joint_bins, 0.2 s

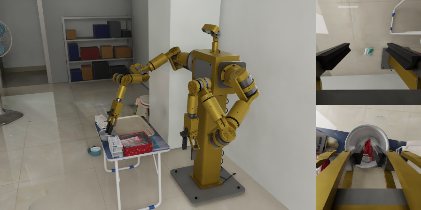R joints -28 81 56 -46 30 75 22, 665 -131 35, 39 17 -90, 20 -98 -10, 27. L joints 34 49 -63 -115 -77 134 -68, 355 476 123, 2 -2 -100, -2 -100 2, 91. Camera 941 1613 866, -32 -88 -34, -94 34 0

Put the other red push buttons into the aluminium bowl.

129 126 128 121 129 135 130 80 128 128 128 128 128 128 128 255
